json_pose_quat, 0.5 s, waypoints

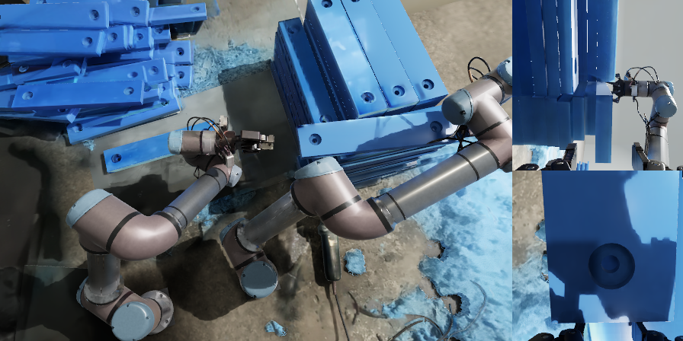R 267 -950 359, -3 -14 -99, 97 -23 0, 47. L 389 -370 353, -31 -95 0, 0 0 100, 56. Camera 58 -217 1265, 27 -8 -96, -30 -95 0
{"right": {"position": [0.267, -0.950, 0.359], "rotation": [0.046, 0.782, 0.619, -0.057], "gripper": 0.047}, "left": {"position": [0.389, -0.370, 0.353], "rotation": [0.699, 0.698, -0.110, -0.111], "gripper": 0.056}}

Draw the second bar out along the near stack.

{"right": {"position": [0.250, -0.919, 0.361], "rotation": [0.028, 0.807, 0.589, -0.036], "gripper": 0.046}}
